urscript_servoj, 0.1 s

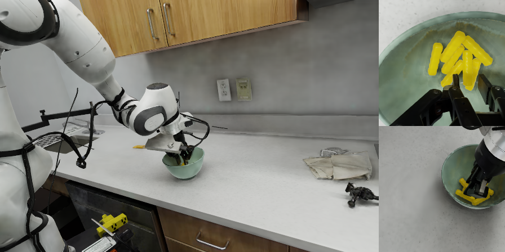R joints -31 6 46 -145 12 164 -24, 498 152 52, 20 19 -96, -48 87 8, 30. Camera 118 -556 467, 50 80 -32, 80 -57 -17
servoj([-0.5403, 0.1097, 0.8079, -2.5385, 0.2072, 2.8626, -0.4216])
rq_move(168)

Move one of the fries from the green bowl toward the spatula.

servoj([-0.5205, 0.1425, 0.7836, -2.5334, 0.1564, 2.8821, -0.3850])
